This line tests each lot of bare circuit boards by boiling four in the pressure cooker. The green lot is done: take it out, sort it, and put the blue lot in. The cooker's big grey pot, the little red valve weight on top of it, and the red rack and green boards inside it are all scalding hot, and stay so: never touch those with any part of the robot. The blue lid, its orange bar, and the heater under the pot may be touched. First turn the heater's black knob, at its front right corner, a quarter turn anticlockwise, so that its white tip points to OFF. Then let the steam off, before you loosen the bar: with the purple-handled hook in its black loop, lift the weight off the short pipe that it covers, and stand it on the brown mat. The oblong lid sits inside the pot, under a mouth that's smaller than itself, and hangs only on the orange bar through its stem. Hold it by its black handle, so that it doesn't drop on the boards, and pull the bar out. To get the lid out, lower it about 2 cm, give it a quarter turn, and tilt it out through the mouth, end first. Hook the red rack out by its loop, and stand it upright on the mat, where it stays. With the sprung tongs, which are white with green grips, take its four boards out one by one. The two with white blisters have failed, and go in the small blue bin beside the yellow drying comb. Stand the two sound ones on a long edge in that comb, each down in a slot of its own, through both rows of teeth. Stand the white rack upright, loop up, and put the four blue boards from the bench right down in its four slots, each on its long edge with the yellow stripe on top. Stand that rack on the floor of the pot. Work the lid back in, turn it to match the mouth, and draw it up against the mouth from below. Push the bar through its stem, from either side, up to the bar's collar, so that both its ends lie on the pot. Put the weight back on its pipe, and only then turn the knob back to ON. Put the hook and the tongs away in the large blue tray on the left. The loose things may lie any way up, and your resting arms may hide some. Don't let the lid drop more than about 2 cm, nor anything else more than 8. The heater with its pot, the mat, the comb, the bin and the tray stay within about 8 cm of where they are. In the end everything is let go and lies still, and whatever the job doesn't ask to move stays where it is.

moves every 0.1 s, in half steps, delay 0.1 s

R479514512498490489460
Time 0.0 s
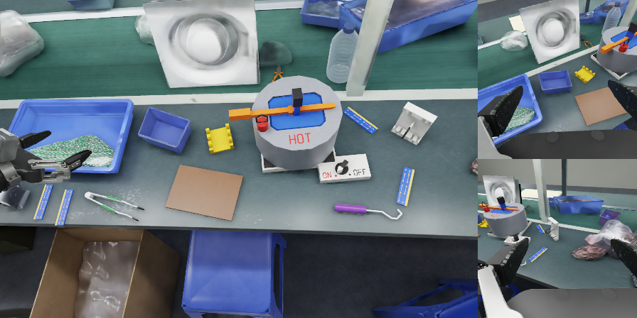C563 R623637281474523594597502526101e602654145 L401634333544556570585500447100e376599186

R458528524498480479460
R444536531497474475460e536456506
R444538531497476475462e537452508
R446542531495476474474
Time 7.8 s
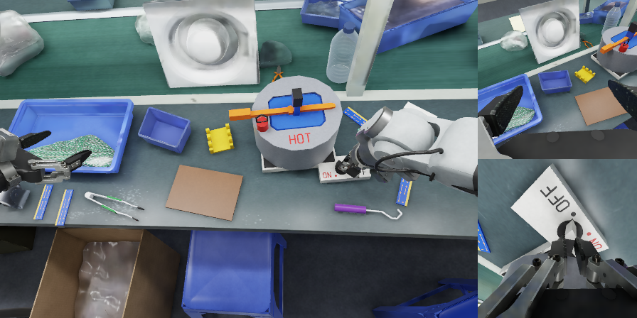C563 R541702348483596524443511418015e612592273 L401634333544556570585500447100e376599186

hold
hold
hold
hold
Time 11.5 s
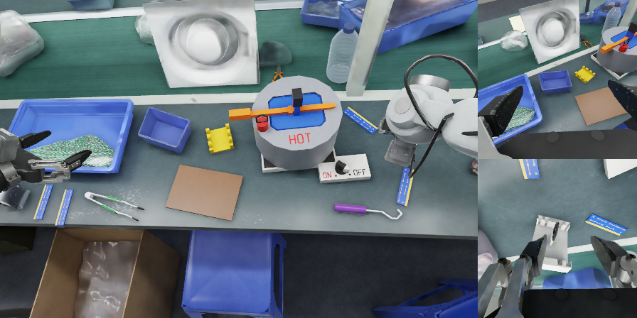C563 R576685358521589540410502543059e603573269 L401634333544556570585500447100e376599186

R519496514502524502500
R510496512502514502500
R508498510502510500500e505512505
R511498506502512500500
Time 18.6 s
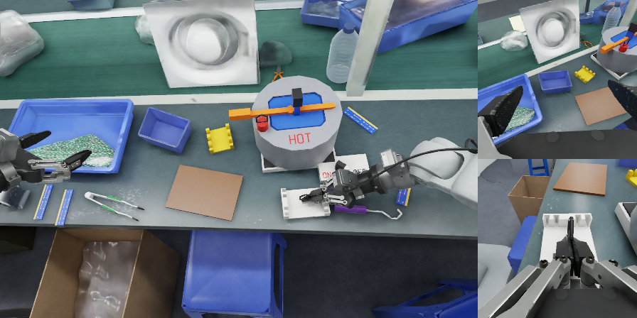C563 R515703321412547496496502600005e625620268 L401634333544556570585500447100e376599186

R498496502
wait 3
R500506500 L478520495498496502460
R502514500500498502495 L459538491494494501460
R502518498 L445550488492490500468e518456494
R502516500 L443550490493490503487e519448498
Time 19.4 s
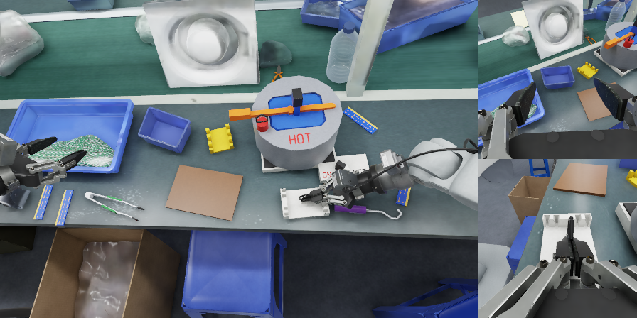C563 R515704321411546495495501600005e624621269 L396639332542557570586499449067e377598186

R500508500498500500523 L441556487491490504500
R500504498498500500523 L445556488491490502500
R502502498500500500519 L445552488492490500500
R502504498500500500506 L443552488491490502500e506474511
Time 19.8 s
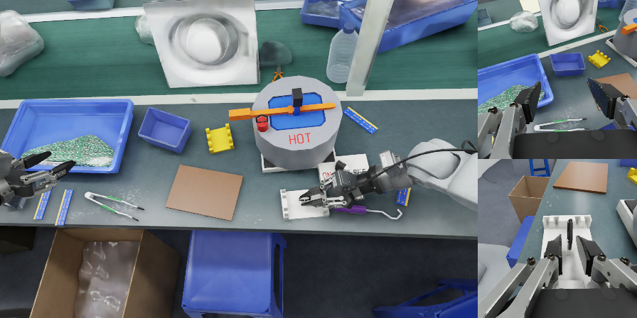C563 R515705322411545495495502600024e624622269 L385648330536561570589498455060e379591186

R513498499 L443550488491492502500e505472513
R525492499 L443552488491490502500
R530486502 L443552488491490502500
R525486505 L445552488494492501500
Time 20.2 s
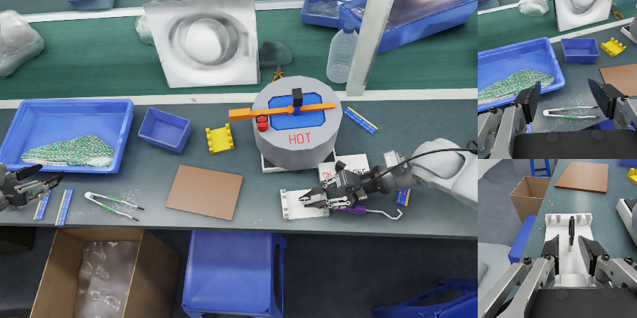C563 R517704321411545495495502600027e625621268 L375658328531566569592497461060e379588188

R522490505 L445550488494492501500
R520492502 L446552486491490502500
R518492502 L445550488491490502500
R516492501 L445552488493490503500
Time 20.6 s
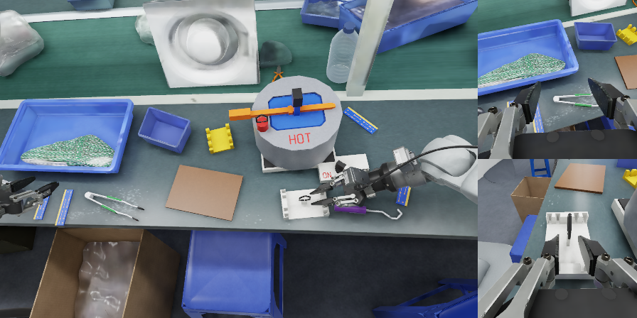C563 R521702322411545495495502600027e626620266 L364668325527569567594496466060e378589190

R514494501 L443552488493490503500
R514494501 L445552488492492500500
R514496501 L445550488491492502500
R514496503 L443550488493490503500
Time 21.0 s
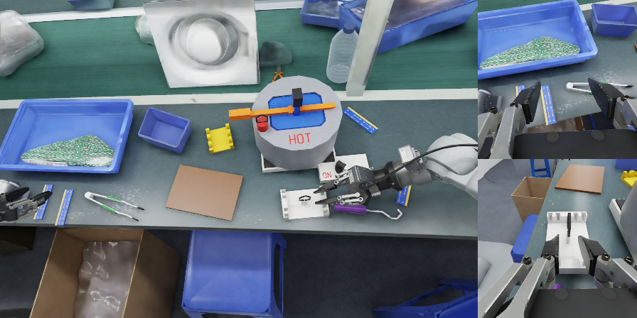C563 R523700322411545495495502600027e627620265 L354677323522573565596496472060e376590194

R510498502 L443550488493490503500
R506500501 L443552488491490502500
L445550488491492502500
L446550486493492503500
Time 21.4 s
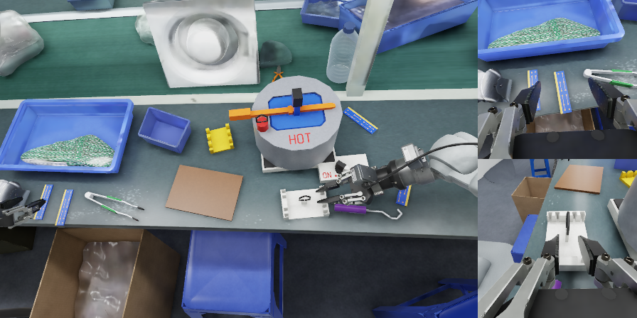C563 R524700322411545495495502600027e628619264 L344687321517576563598496478060e374593198

L448546487494492501500
L455540488494492501500
L463532490496494501500
L479520493
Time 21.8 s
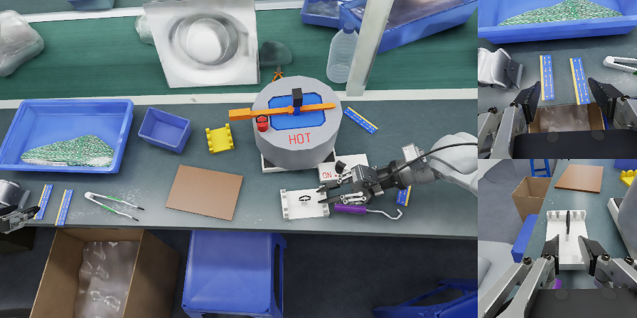C563 R525700322411545495495502600027e628619264 L335695319513578561599496483060e372595202

L481516494498496502500
L482516496
L482518496496496501500
L484514497
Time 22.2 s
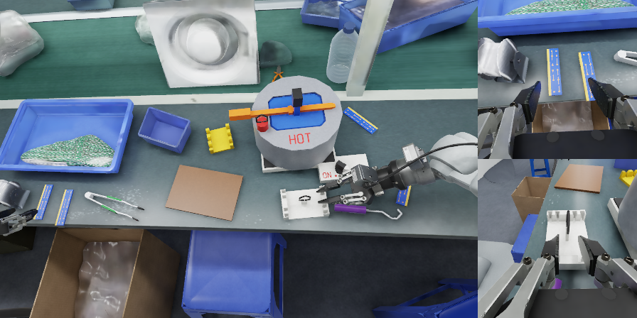C563 R525700322411545495495502600027e628619264 L331698318511579560599497486060e371597203

L488510497
L488508497
L491510496
L491510496498498502500
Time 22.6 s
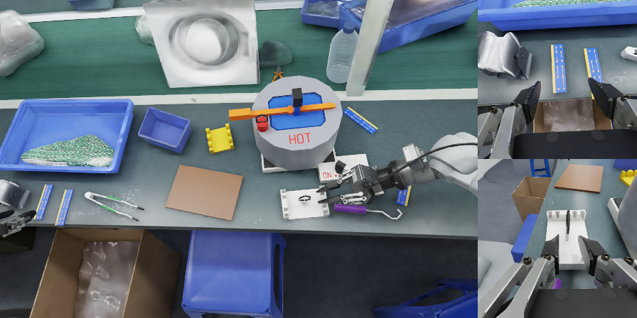C563 R525700322411545495495502600027e628619264 L329700318511580559599497487060e371597204

L491510496
L494508499
L496504499
hold
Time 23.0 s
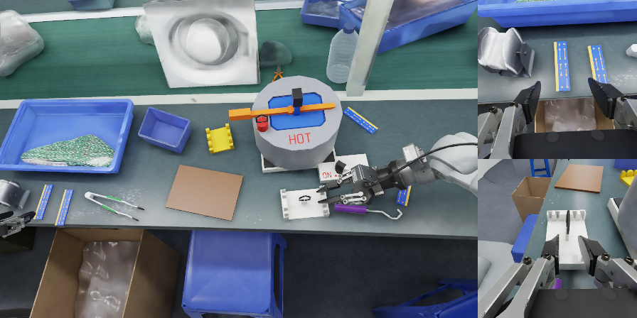C563 R525700322411545495495502600027e628619264 L328701318510581559599497488060e370598205

hold
hold
L500522510498500500483
L500540520498500500483
L502550527500502500487
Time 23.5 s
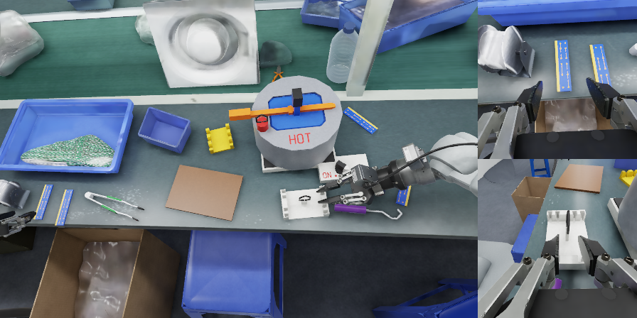C563 R525700322411545495495502600027e628619264 L328704319510581558599497488051e370600206

L497548526
L497544524
L497538524
L497524516
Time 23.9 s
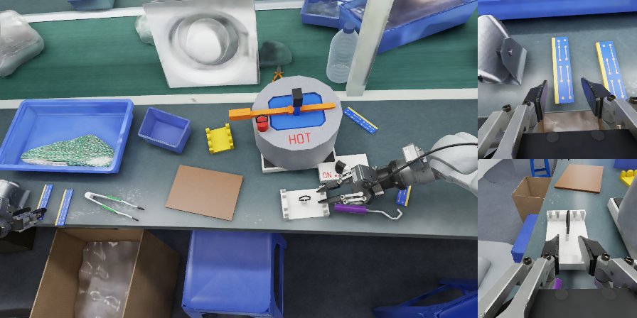C563 R525700322411545495495502600027e628619264 L328713324510581558599497487043e367606212

L496514509
L495506503500498500460
L500506502498500500460
L500506498498500500468
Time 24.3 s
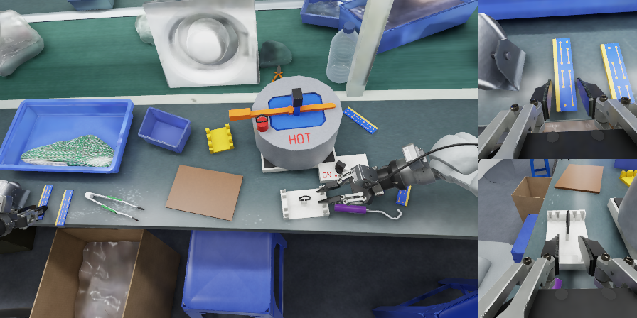C563 R525700322411545495495502600027e628619264 L328715326511580559599497487029e367608214

L498506498498500500476
L501506496498500500476
L501506496498498500476
R485456503499504496500 L505470497500500502490
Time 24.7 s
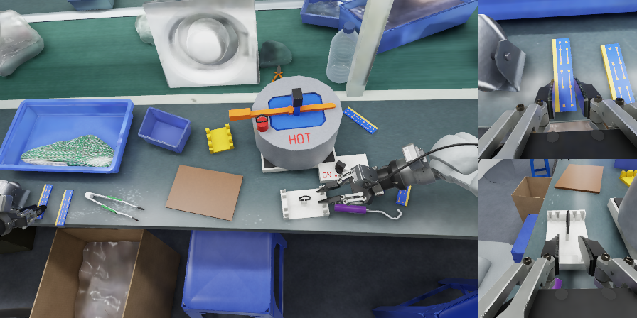C563 R525700322411545495495502600027e628619264 L328715327511580558599497486025e367608214

R472414504495506493500 L511434496501502504490
R462398504499504496500 L525432505510508508490
R467416501499502496500 L541456511516512512490
R473428500497502495500 L553482503512514513490
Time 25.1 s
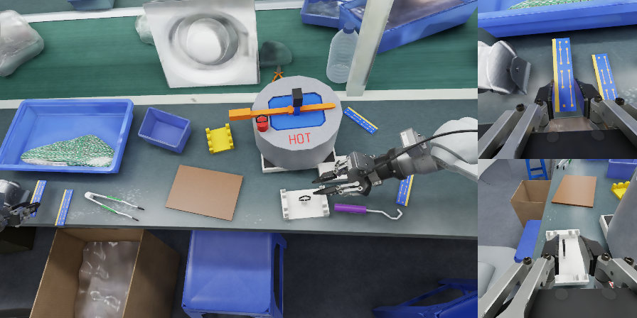C563 R520686323413549497499505600027e629613262 L330706326508579561599502484025e368603209

R482452500 L535490501507508508490
R480452500500500498500 L538488502509510508490
R476444499497504495500 L546486504514514513490
R471434502 L551486503514514513490
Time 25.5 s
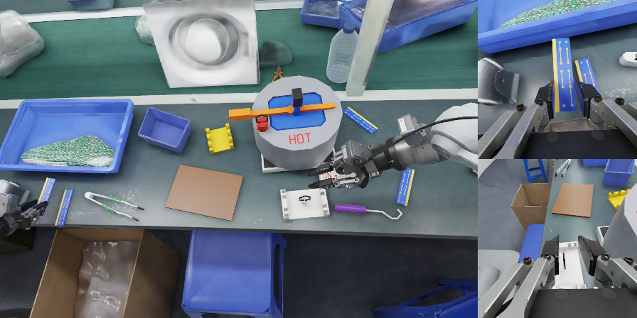C563 R517675324414551498502507600027e628608261 L337704327506575565597512477025e370599205

R458454503497504493500 L561488501515516516490
R448476505494508489500 L569484502519518518490
R434486504493508486500 L582486501519520518490
R431494506493508486500 L582484501518520520490
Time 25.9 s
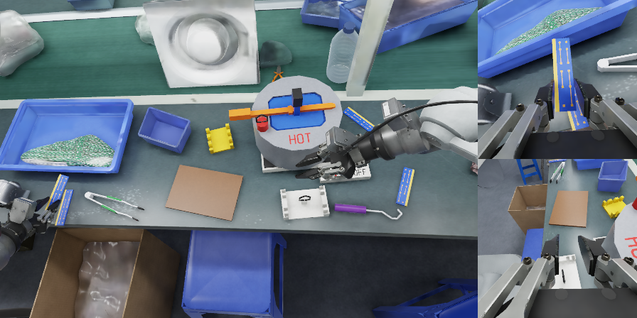C563 R509667326417556501508510599027e625602264 L348701328505568573591528469025e372595202

R442498504494506489500e468488536 L580484501516520520490
R454498503496506491500e474492527 L580486501513522517490
R463500502495506493500 L579486503509520516490
R465502499495504493500 L576486506507520516490
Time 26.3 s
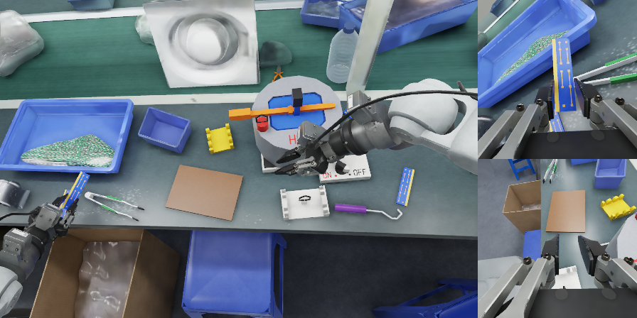C563 R498667328422562504515513598027e619599270 L362698328506561579580544460025e373593200

R471498500497502493500 L578486507507520516490
R475498503499502496500 L576482510507520516490
R479498504499504496500e475470511 L576484508505520515490
R481500502497504495500e473466511 L576482510507520516490
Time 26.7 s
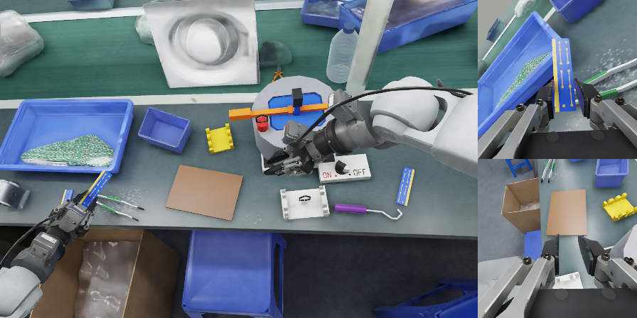C563 R493666328424565504518515597027e615597274 L376696330510559580568555451025e373592200

R487500501 L576482508507518516490
R491502502 L576484508506518518490
R491504502498502498500 L580486507508520518490
R491504502e479472504 L580486507508520518490
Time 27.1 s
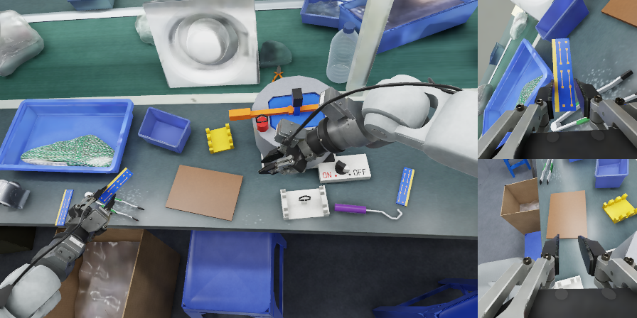C563 R490666328425567504520516597027e611593275 L390693331512557582553566446025e373592201

R490502500499502496500e474466505 L579488505508518518490
R491502502499502494500 L579484505508518518490
R494502501 L579486503508518518490
R498504502 L579486505510520519490
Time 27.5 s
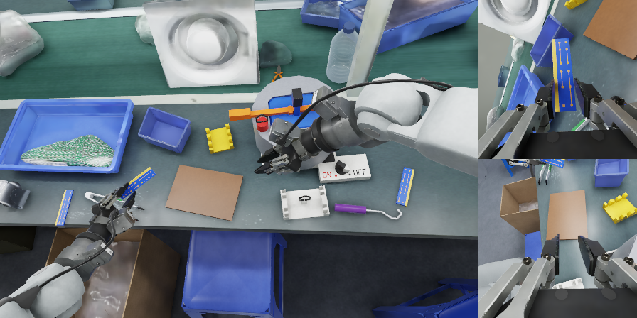C563 R488666329427568505521516596027e608589276 L404691332514554583535576445025e372594203

Re488482497 L579488503511520517490
Re486476497 L577486502511520515490
L577484502512522511490
L575484504512524509490
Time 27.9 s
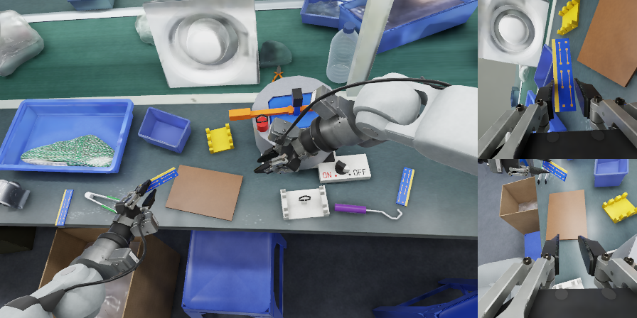C563 R488666329427568505522516596027e606586276 L419689333520550585517583447025e370597207

L573486503513524505490
L573484501516526501490
Re489480496 L573484501516528499490
Re489478496 L567488502515526499490
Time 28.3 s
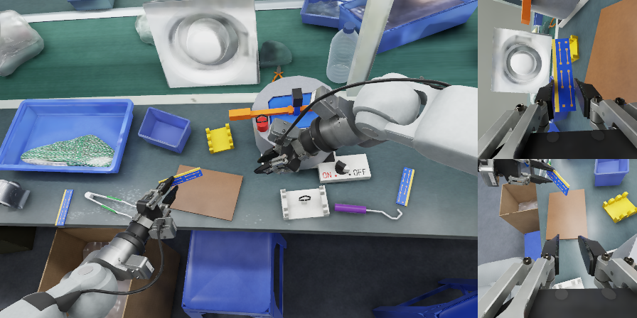C563 R488666329427568505522517596027e606586276 L435685334534541584505589455025e369601211

L567488504515526499490
L567486504516528499490
L567484504516528499490
L565484504516526499490
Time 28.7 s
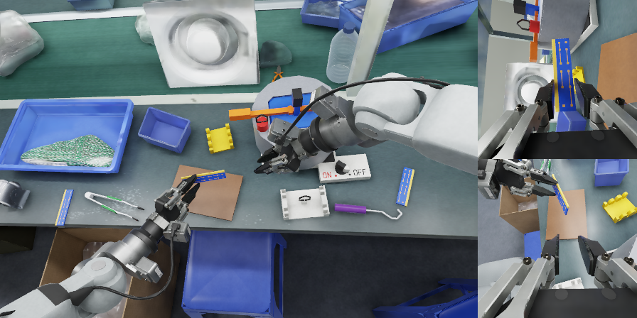C563 R488666329427569505522516596027e605584275 L450683334551532580497593464025e367608216

L560484505515524497490
L550486505513520499490
Re493486496 L540488506510516500490
Re493484496 L521490507506510499490
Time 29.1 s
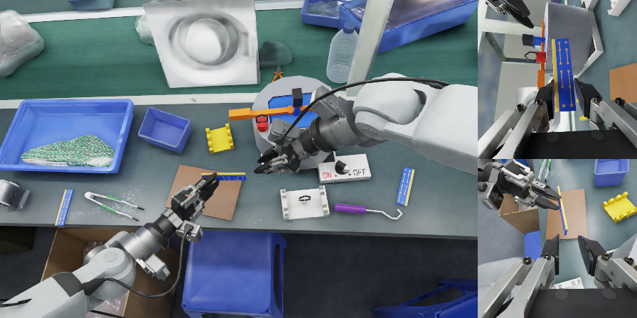C563 R488666329427568505522517596027e604584275 L463681334564524573493596474025e366615221

L517492506506508499490
L520492504506508501490
L522490505506508499490
L516490503506506499490
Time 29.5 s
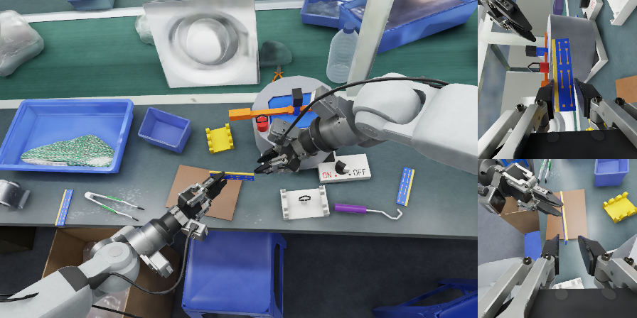C563 R488666329427568505522516596027e604582275 L467680334568522570492597478025e366618223

L511492504504506501490
L509492504504506501490
L509492504
L510494502504504499490
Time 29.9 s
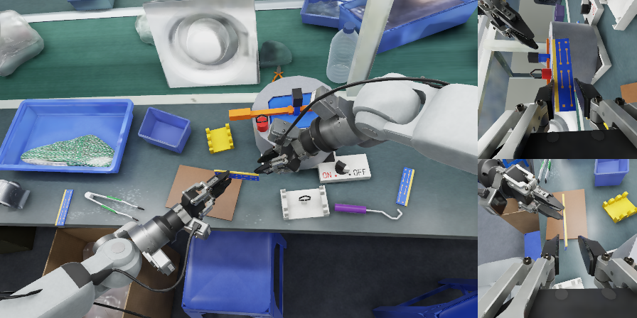C563 R488666329427568505522516596027e603582275 L470679334571520567491598481025e366620225

L512492503504506499490
L505494505
L501494504
L500496502
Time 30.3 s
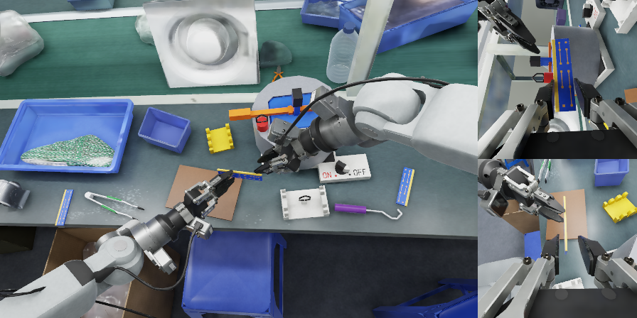C563 R488666329427568505522516596027e603582275 L472679334573518566491598483025e366621226

hold
hold
hold
hold
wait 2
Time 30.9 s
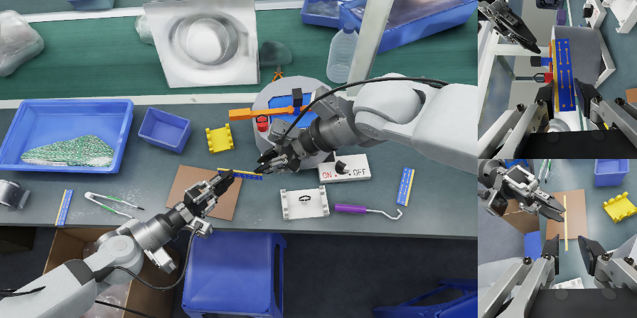C563 R488666329427568505522516596027e603582276 L472678335573518566491598483025e366621226

hold
R480518500502500500492
R457538501502498498492
R452546496498498498494
R459540501
R479522504500500500479
